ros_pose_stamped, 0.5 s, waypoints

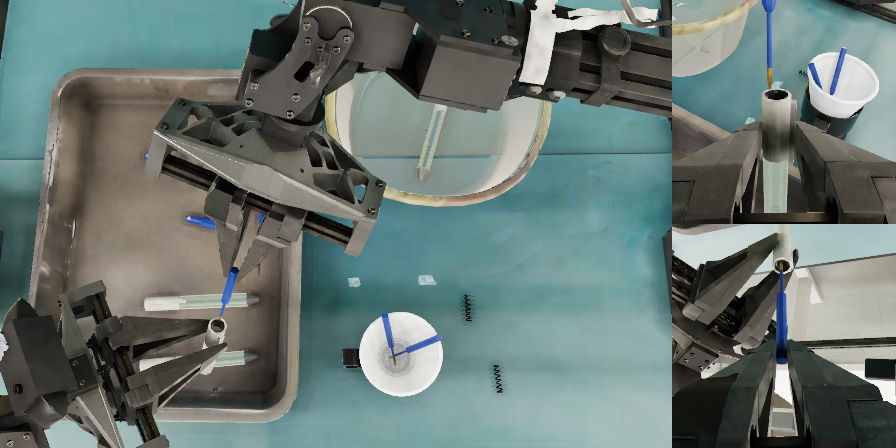R -44 69 287, -48 31 -82, -34 -93 -16, 5. L -89 105 177, 41 -85 -33, -88 -46 11, 17. Camera -157 -4 812, 26 0 -97, 1 -100 0
right_pose: {position: {x: -0.0444, y: 0.0686, z: 0.2873}, orientation: {x: -0.943, y: 0.144, z: 0.274, w: 0.124}}
right_gripper: {position: 0.0052}
left_pose: {position: {x: -0.0895, y: 0.1054, z: 0.1765}, orientation: {x: 0.714, y: -0.396, z: 0.470, w: 0.335}}
left_gripper: {position: 0.0166}

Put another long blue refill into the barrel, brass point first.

right_pose: {position: {x: -0.0511, y: 0.0703, z: 0.2766}, orientation: {x: -0.944, y: 0.140, z: 0.273, w: 0.122}}
right_gripper: {position: 0.0000}
left_pose: {position: {x: -0.0894, y: 0.1056, z: 0.1763}, orientation: {x: 0.715, y: -0.396, z: 0.469, w: 0.335}}
left_gripper: {position: 0.0000}
